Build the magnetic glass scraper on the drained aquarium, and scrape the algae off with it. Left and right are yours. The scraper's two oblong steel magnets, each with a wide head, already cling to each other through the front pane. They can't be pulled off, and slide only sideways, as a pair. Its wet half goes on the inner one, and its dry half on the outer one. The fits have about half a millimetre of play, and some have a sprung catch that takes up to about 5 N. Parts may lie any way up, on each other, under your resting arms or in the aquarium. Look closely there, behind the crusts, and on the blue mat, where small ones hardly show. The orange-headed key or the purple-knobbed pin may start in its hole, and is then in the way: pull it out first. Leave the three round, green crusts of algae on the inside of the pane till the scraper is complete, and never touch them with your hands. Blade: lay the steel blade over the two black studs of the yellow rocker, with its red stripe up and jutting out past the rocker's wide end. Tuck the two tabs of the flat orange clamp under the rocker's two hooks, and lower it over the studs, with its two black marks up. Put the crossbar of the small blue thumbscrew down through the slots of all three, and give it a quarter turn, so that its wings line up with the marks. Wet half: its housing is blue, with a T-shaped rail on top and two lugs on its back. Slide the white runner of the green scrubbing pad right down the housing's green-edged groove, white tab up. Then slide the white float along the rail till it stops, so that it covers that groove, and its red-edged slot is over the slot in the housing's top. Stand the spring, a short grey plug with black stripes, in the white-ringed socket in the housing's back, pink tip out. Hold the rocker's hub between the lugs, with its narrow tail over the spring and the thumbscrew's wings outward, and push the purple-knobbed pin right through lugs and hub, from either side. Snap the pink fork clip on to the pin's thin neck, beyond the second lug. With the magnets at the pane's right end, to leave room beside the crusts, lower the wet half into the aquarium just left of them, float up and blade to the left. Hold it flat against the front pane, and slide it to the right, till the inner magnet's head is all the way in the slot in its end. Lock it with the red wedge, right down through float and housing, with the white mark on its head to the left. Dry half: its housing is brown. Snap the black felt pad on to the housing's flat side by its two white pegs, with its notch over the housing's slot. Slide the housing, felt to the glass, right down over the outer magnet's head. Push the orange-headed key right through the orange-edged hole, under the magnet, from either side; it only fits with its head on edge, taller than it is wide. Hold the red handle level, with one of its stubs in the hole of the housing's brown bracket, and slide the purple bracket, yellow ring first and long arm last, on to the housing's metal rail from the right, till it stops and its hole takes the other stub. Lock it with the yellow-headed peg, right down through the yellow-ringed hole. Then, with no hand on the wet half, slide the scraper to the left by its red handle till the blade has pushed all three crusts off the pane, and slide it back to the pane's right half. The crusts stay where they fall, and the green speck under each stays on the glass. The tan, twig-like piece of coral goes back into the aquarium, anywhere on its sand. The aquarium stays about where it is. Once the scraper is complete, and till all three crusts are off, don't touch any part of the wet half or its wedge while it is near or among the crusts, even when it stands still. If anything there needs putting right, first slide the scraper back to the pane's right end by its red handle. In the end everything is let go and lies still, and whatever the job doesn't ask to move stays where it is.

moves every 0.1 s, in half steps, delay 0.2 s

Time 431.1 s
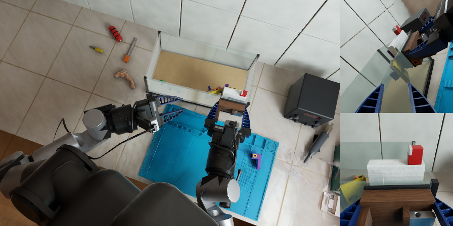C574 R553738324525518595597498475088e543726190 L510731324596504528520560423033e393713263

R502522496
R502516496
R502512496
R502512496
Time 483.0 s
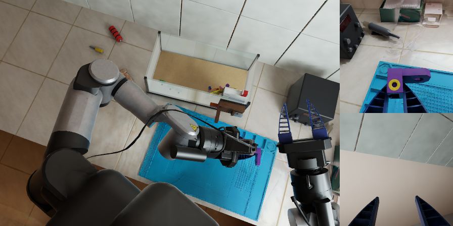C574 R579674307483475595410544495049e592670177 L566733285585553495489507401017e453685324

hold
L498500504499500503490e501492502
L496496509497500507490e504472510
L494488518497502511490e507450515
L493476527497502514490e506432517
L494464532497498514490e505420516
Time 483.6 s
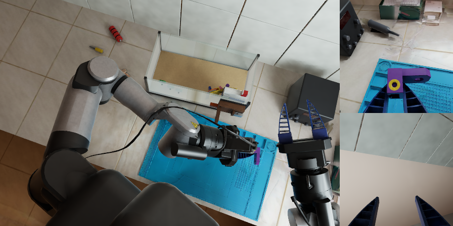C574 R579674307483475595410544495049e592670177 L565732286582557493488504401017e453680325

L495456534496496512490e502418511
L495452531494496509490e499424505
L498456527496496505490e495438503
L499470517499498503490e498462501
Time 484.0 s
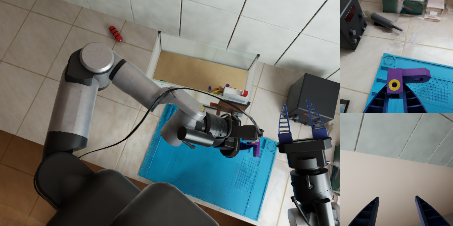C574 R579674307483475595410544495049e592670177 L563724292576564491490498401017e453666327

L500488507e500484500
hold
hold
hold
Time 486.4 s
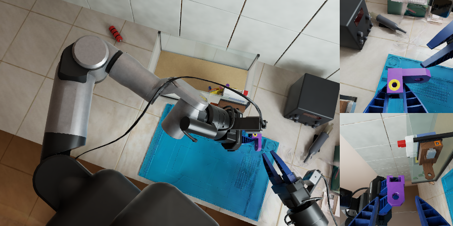C574 R573719282454496589487599498049e590677176 L563721294575565491491497400017e453659327

R482492525e501506513
R497496507
hold
hold
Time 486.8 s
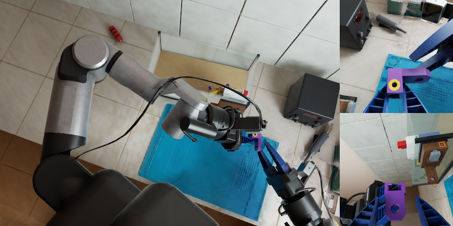C574 R569719287453496588487599498049e590678179 L563721294575565491491497400017e453659327

hold
R499498505
R496496509
R495496510
R495496508
R495496508
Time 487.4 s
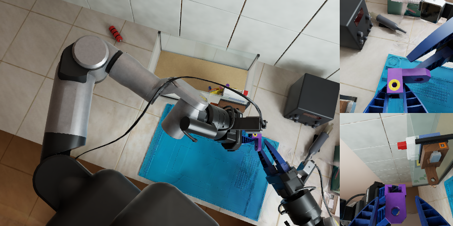C574 R569719289454496588487599498049e590678179 L563721294575565491491497400017e453659327

R495496510
R493496511
R495498510
R495498510
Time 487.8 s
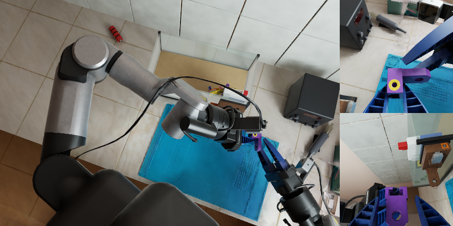C574 R568718290454496588487599498049e590679180 L563721294575565491491497400017e453659327

R495498510
R495498510
R495498508
R495496508
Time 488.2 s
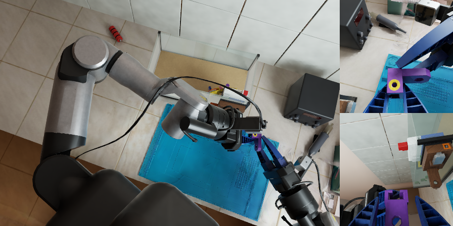C574 R567718292454496588487599498049e590679181 L563721294575565491491497400017e453659327

R495496510
R493496511
R494498509
R498498504
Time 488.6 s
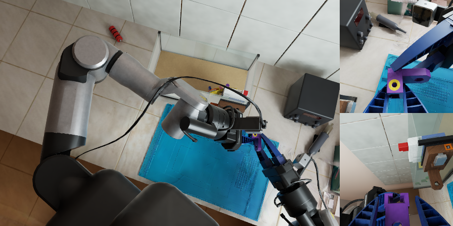C574 R566718294454496588487599498049e590679182 L563721294575565491491497400017e453659327

hold
hold
hold
R498498501500500500460
R500498500500500500460
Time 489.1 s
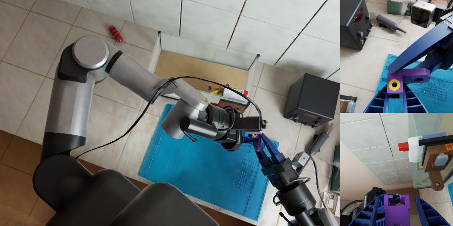C574 R566718294453496588487599498049e590680182 L563721294575565491491497400017e453659327

R500500500500500500466
R500500500500500500469
R500500500500500500469
R500500500500500500469
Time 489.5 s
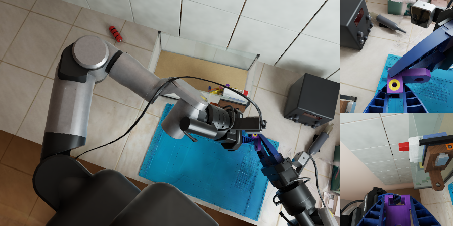C574 R566718294453496588487599498032e590680182 L563721294575565491491497400017e453659327

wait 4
L500500500500500500514
L500500500500500500514
L500500500500500500511
hold
hold
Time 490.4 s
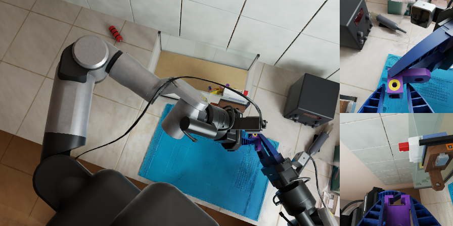C574 R566718294453496588487599498032e590680182 L563721294575565491491497400030e453659328

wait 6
L484484500
L467470504
L461462505
L461462505
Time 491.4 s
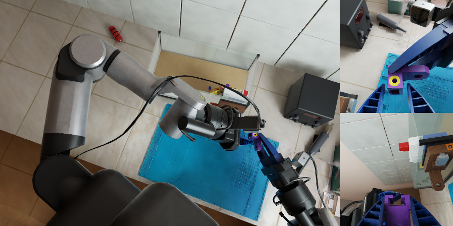C574 R566718294453496588487599498032e590680182 L560718294575565491491497400030e450657328

L478476502
L493492500
hold
hold
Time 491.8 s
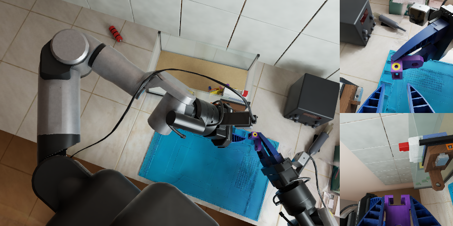C574 R566718294453496588487599498032e590680182 L555713295576565492491497400030e444653328

hold
L500500500500500500513
L500500500500500500513
L500500500500500500507
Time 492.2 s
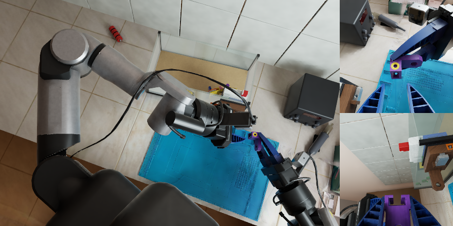C574 R566718294453496588487599498032e590680182 L555713295575565492491497400035e444653328

hold
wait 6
L499504517499494503500e498500501
L493514565497476507500e493500500
L482526628496452512500e484498500
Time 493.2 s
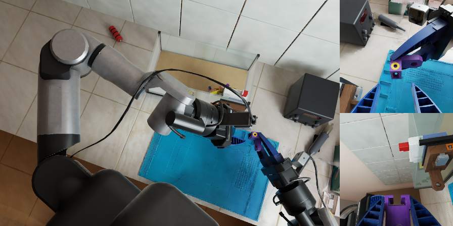C574 R566718294453496588487599498032e590680182 L555714296575566492492497400042e443653328

L459538687494430518500e479496501
L425540726494412520500e474496500
L383538750495398519500e469496500
L340528752496388516500e466496498
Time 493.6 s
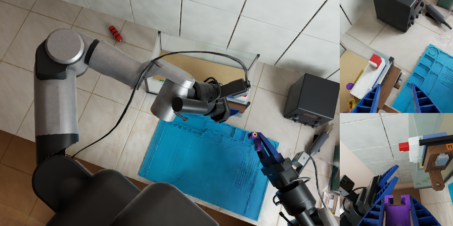C574 R566718294453496588487599498032e590680182 L546720332563574524541494409042e440653328

L299518738498382513500e464496499
L268504707502380508500e463496497
L253492667507384507500e466496495
L257480623510390505500e469496495
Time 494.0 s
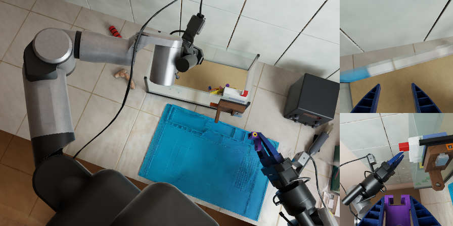C574 R566718294453496588487599498032e590680182 L506724381517578560596499473042e433652328

L275474581512402504500e474496495
L309474549512420504500e476496496
L356478525511442503500e481496495
L416486509507466500500e486496497
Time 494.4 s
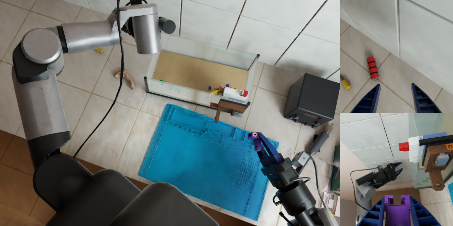C574 R566718294453496588487599498032e590680182 L459718401469573561590501544042e427651327

L469496503503488501500e495500499
L496500500
L500500500
hold
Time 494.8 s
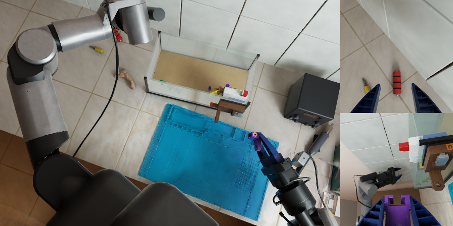C574 R566718294453496588487599498032e590680182 L449716402460571558582500557042e426652327

hold
L502548511e516522507
L501654521500498500500e542576514
L491744508e557622512
L479716485493500504500e542610503
L481602484496502505500e515552498
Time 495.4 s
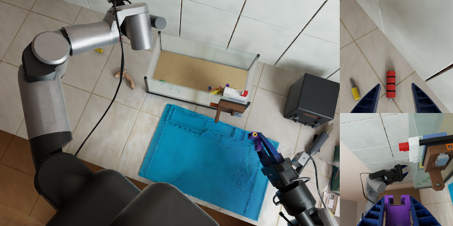C574 R566718294453496588487599498032e590680182 L450743406461570559582497557042e430660328

L493520497
hold
hold
hold
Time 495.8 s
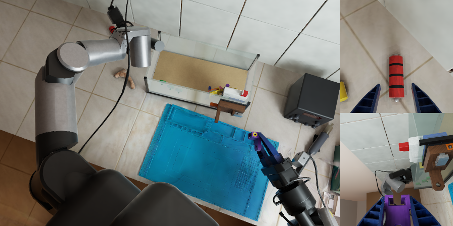C574 R566718294453496588487599498032e590680182 L447756404460571558582500557042e435672328

hold
L496520509e509514499
L487554522e523540495
L478562518e524548493
L483534506e511526495
L494508501
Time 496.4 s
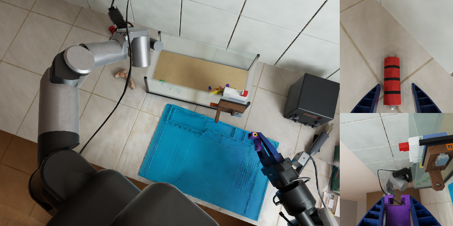C574 R566718294453496588487599498032e590680182 L446764407460571559582500557042e437675328

hold
hold
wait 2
L502502499498500501460
L502502499498500501460
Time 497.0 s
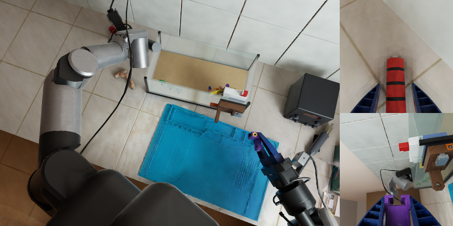C574 R566718294453496588487599498032e590680182 L445765408460570558582500557042e438677327

L500500500500500500473
L499500498500500500477
L499500498500500500477
L498500501500500500477
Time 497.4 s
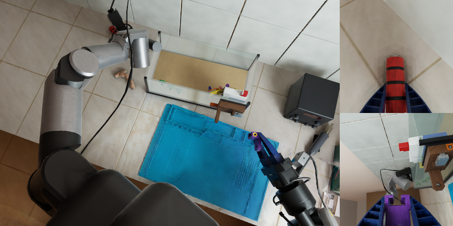C574 R566718294453496588487599498032e590680182 L445765407460571558582501557024e438677327

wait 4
R509524523501506495490e495522515
R530576568502520485490e478568544
R538620596501532478490e457600564
R527606575498528485490e458584554
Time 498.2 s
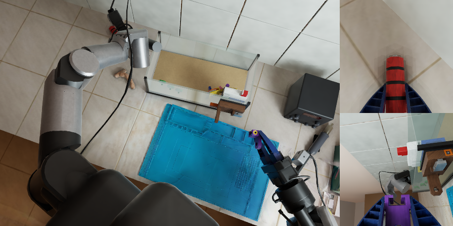C574 R569724301459497591493600500032e588685186 L445765408460571558582501557024e438677327

R510550531498512497490e478538525
R504510507
hold
hold
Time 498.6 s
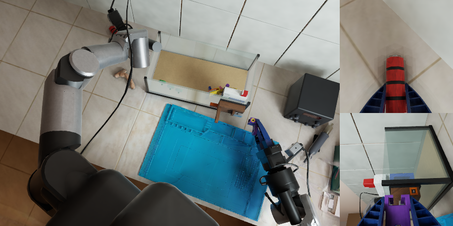C574 R572738310470500595500600499032e583696193 L445765408460571558582501557024e438677327

hold
R493508511e495508510
R478522530e483522529
R471524534e481524535
R484514519e489512521
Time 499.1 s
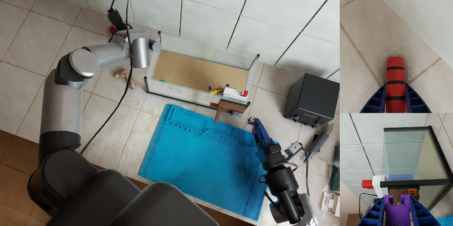C574 R570740313470500595499600500032e582697195 L445765408460571558582501557024e438677327

R498504504
hold
hold
hold
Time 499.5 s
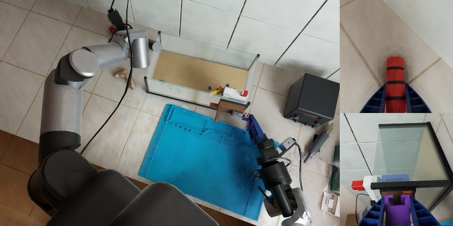C574 R568741315470500595499600500032e580700198 L445765408460571558582501557024e438677327

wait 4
L500470500
L501438497
L508418498
L515420491
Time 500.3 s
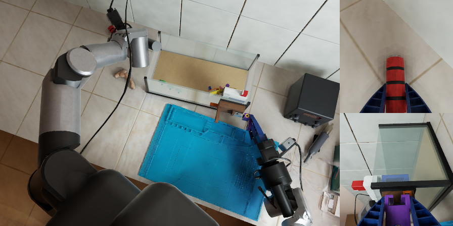C574 R568742315470500595500600500032e580699198 L444759407459571558582502557024e436673328

L521418485
L524414481
L524412481
L522412479
